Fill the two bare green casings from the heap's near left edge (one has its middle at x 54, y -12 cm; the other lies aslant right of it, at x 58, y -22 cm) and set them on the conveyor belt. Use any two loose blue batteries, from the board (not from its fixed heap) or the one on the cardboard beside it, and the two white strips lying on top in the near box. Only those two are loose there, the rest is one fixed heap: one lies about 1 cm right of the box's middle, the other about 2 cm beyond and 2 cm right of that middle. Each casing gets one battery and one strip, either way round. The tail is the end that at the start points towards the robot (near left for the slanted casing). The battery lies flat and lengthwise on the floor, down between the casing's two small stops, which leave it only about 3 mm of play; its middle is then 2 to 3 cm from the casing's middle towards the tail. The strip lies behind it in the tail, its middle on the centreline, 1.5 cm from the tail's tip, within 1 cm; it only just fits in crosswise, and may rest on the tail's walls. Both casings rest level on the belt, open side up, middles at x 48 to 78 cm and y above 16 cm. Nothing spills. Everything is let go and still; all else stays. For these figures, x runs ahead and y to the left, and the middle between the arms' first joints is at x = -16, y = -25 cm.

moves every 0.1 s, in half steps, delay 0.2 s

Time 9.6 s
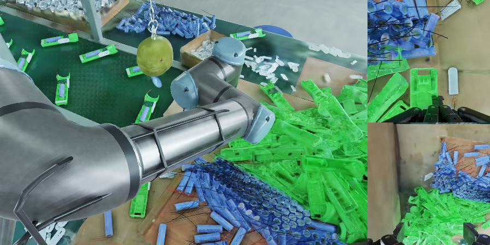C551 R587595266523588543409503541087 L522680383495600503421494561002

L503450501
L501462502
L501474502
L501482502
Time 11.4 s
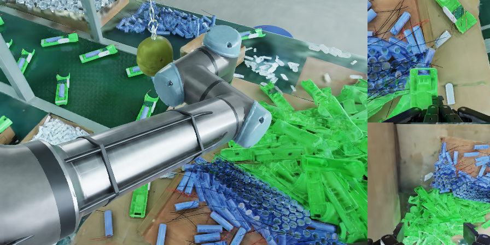C551 R587595266523588543409503541087 L514664367495600504428494569002

L353494288493544494498
L382502332494534496498
L391514353494530496498
L417518389497524497498
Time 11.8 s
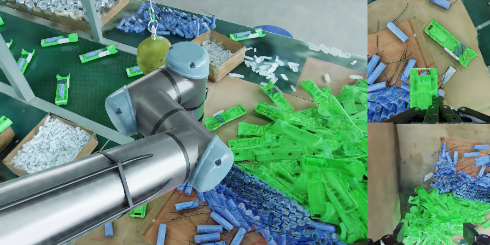C551 R587595266523588543409503541087 L498660344498600502441497580002

L442516424497516499498
L465512452497510499498
L480508474499506498498
L490506487
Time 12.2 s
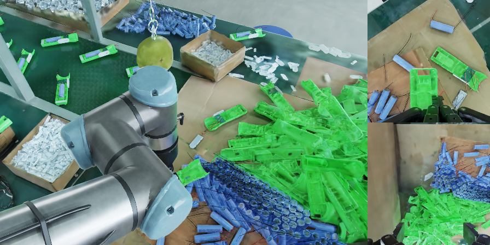C551 R587595266523588543409503541087 L488661330500600500449499586002

L495504493
L498504496
L499504498
hold
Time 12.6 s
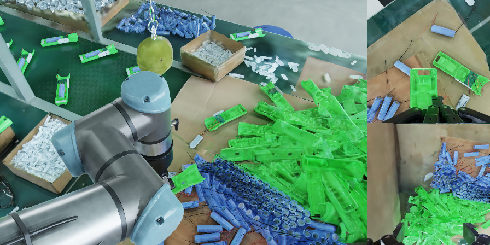C551 R587595266523588543409503541087 L486662327500600500451500587002

hold
hold
L497500503
L486498514499504503498
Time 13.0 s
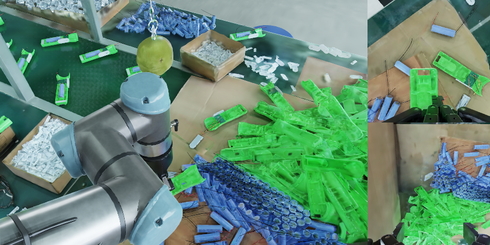C551 R587595266523588543409503541087 L486662327501600500451500587002

L474496530499508503498
L454492552499514503498
L435488573500518500498
L412484591500524500498
L392482604500528500498
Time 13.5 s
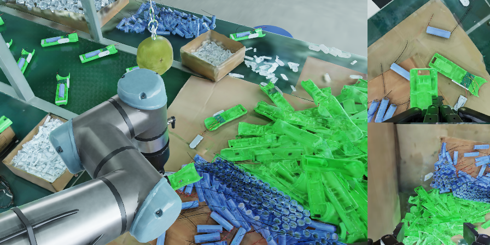C551 R587595266523588543409503541087 L483662330500600500454500589002

L369480613500532500498
L349480617500534500498
L332480618500536500498
L317482613500538500498
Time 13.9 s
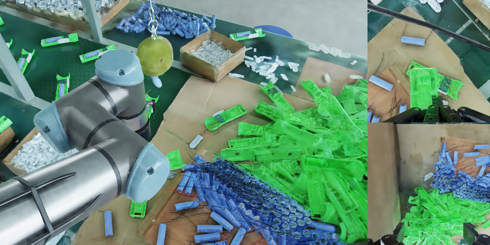C551 R587595266523588543409503541087 L471660342500600500464500593002

L305482605500538500498
L301484594500538500498
L300486581500536500498
L305488568500534500498
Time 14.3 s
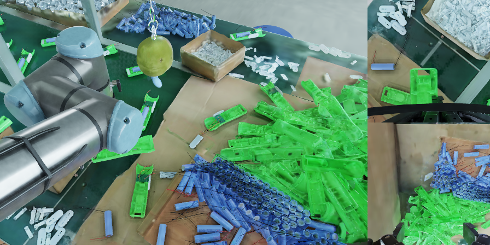C551 R587595266523588543409503541087 L450658355500600500479500598002

L319488554500530500498
L339490541500526500498
L367492530500522500498
L402494519500516500498
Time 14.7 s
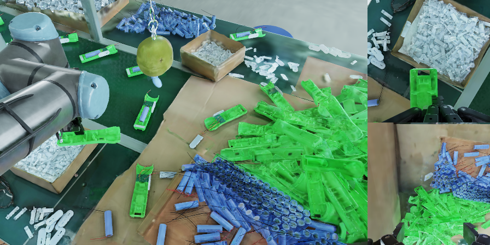C551 R587595266523588543409503541087 L427657364500600500493500600002

L436496514500510500498
L463496509
L481498506
L491498504
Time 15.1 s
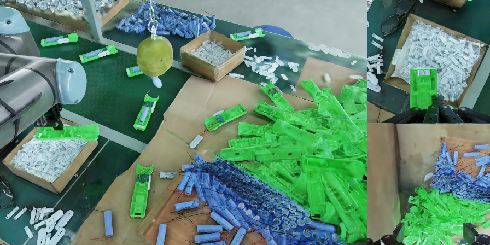C551 R587595266523588543409503541087 L414656367500600500500500600002

L496498502
hold
L499498513
L502504547500508500498
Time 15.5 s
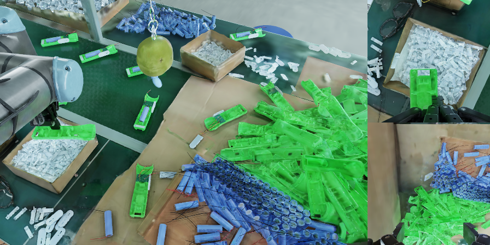C551 R587595266523588543409503541087 L412656367500600500501500600002

L508514596500516500498
L512530653500524500498
L516552704500534500498
L517578744501540502498
L513570698501534502498
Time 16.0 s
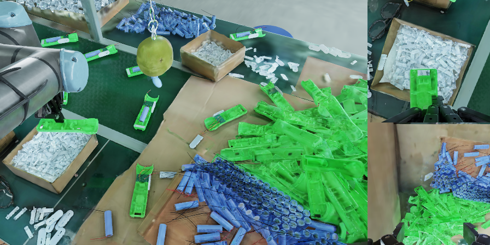C551 R587595266523588543409503541087 L413658377500600499507500600002

L511592708501536502498
L509614709500538500498
L510636715500540500498
L507614666500532500498
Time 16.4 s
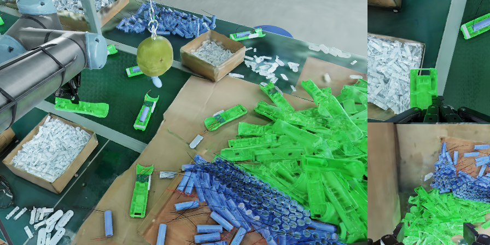C551 R587595266523588543409503541087 L415666403500600500522500598002

L507620651500530500498
L504610624500526500498
L502592599500522500498
L501566569500514500498
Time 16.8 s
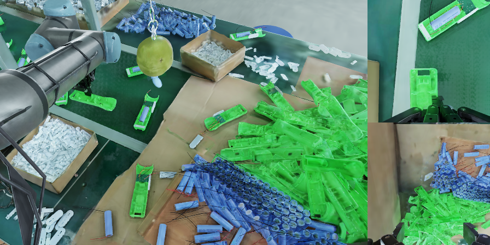C551 R587595266523588543409503541087 L416681425500600500536500593002

L500542541500510500498
L500522522
L500510511
L500504506
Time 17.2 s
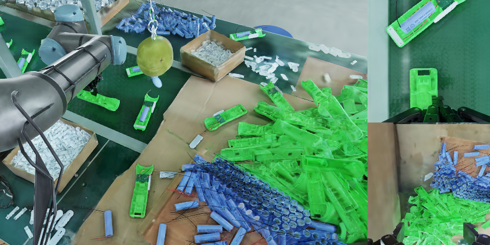C551 R587595266523588543409503541087 L416690434500600500543500590002

L500502504
hold
hold
hold
